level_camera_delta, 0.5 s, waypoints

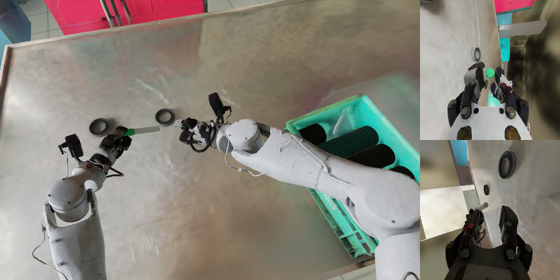R -94 670 427, -77 43 46, 40 90 -17, 45. L -265 660 403, 27 25 93, 19 -96 20, 22. Camera 791, 0 87 50, 100 0 0

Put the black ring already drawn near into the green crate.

R555515505512487460541 L528498526509504543478
